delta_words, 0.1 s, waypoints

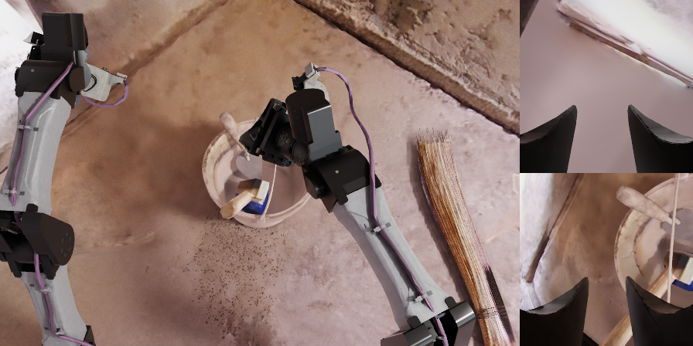R -12 731 441, -49 53 70, 77 64 5, 36. L -447 696 607, -58 55 60, -32 53 -79, 50. Camera 1039, 0 89 45, 100 0 0

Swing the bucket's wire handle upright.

R left 3 down 17 away 5 tipnear 1 open 1 L right 0 tipnear 1 open 1
